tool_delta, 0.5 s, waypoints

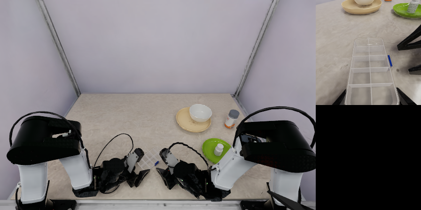R 20 624 342, -61 45 65, -73 -1 -68, 47. L -68 638 353, 66 45 60, 67 1 -74, 66. Camera 653, 0 63 77, 100 0 0

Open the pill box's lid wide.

R498504503501499499499 L500500500500500500494
